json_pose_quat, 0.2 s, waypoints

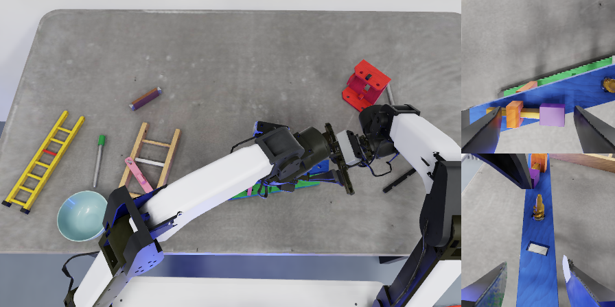R 310 -152 99, -17 84 -51, 98 19 0, 42. L 283 -45 125, 27 9 -96, -11 -98 -13, 53. Camera 13 15 839, 41 1 -91, 2 -100 0
{"right": {"position": [0.310, -0.152, 0.099], "rotation": [0.382, -0.553, -0.672, -0.312], "gripper": 0.042}, "left": {"position": [0.283, -0.045, 0.125], "rotation": [0.057, -0.987, 0.065, -0.135], "gripper": 0.053}}

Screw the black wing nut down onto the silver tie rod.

{"right": {"position": [0.313, -0.160, 0.110], "rotation": [0.386, -0.552, -0.666, -0.319]}, "left": {"position": [0.279, -0.045, 0.135], "rotation": [0.062, -0.987, 0.066, -0.131], "gripper": 0.054}}
